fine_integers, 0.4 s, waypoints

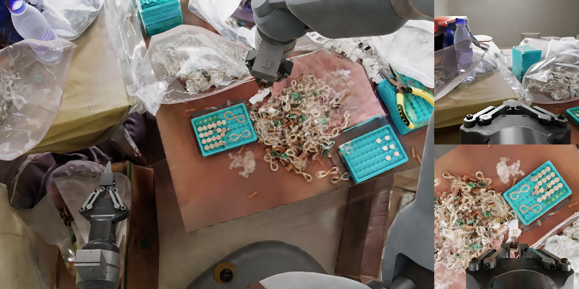R 428 -301 107, -4 4 -100, 79 62 0, 14. L 454 67 136, 80 -51 -31, -54 -84 -1, 0. Camera 168 -2 1117, 20 -13 -97, -56 -83 0
42803,-30103,10734,-13538,-27793,-328,1440,45419,6711,13566,22127,-6600,16183,0

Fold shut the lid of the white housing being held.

39468,-23257,11934,-16884,-26515,-46,1080,40080,-2958,12566,20367,-9214,14624,0
